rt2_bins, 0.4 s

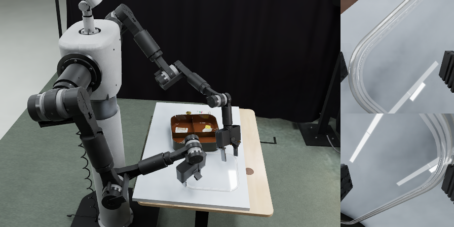R 452 -198 43, 1 24 -97, -69 -70 -19, 80. L 630 -36 49, 14 -39 -91, -68 -70 20, 80. Camera 475 -1313 1159, -9 82 -56, 99 11 0

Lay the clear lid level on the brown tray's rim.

0 128 130 150 131 124 128 0 128 129 150 128 128 128 2
